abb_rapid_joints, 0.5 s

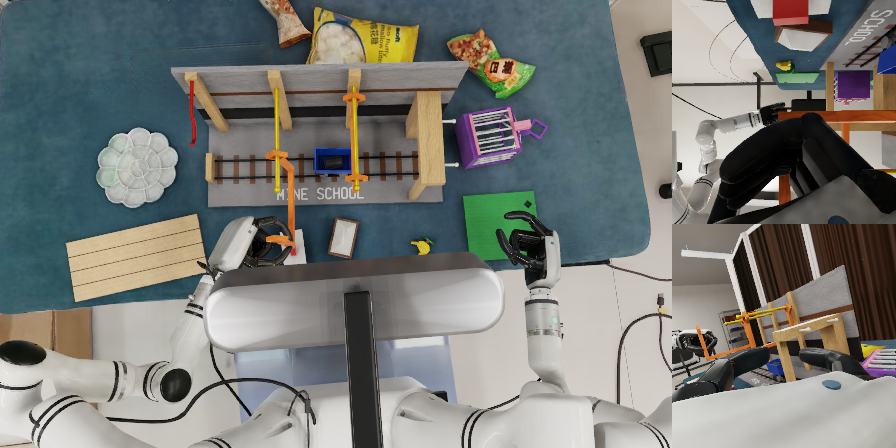R joints -10 -86 13 -99 -82 72 54, 310 -314 162, 66 70 26, 75 -61 -26, 27, tips 1 100 119, -13 125 147, -18 70 92, -34 75 80, -51 77 69. L joints -34 -84 -2 -117 62 69 0, 312 73 168, -7 -94 -33, 100 -7 0, 9, tips -3 101 111, 16 114 143, 20 69 88, 37 74 78, 53 78 69. Camera 193 3 1127, 15 -1 -99, -10 -100 0
T_ROB_R: MoveAbsJ [-10.4,-85.9,12.8,-99.3,-81.8,72.3,54.5], vmax, fine, tool0;
T_ROB_R: g_MoveTo 27.4;
T_ROB_R: Set_thumb [1.3,99.9,118.6];
T_ROB_R: Set_index [-12.7,125.2,146.8];
T_ROB_R: Set_middle [-17.9,69.6,92.3];
T_ROB_R: Set_ring [-34.3,74.5,80.4];
T_ROB_R: Set_little [-50.5,76.9,69.1];
T_ROB_L: MoveAbsJ [-34.2,-83.8,-1.8,-117.5,62.0,68.6,0.5], vmax, fine, tool0;
T_ROB_L: g_MoveTo 8.8;
T_ROB_L: Set_thumb [-3.1,101.2,110.8];
T_ROB_L: Set_index [16.3,113.6,143.0];
T_ROB_L: Set_middle [20.5,68.8,87.6];
T_ROB_L: Set_ring [37.1,73.8,77.8];
T_ROB_L: Set_little [53.2,77.6,69.3];

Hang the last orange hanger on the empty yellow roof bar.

T_ROB_R: g_MoveTo 33.7;
T_ROB_R: Set_thumb [1.5,100.4,117.8];
T_ROB_R: Set_index [-12.7,125.0,146.8];
T_ROB_L: MoveAbsJ [-40.8,-81.0,-6.2,-115.2,53.3,64.8,1.4], vmax, fine, tool0;
T_ROB_L: g_MoveTo 0.0;
T_ROB_L: Set_thumb [-3.0,101.0,111.4];
T_ROB_L: Set_index [16.3,113.7,143.0];
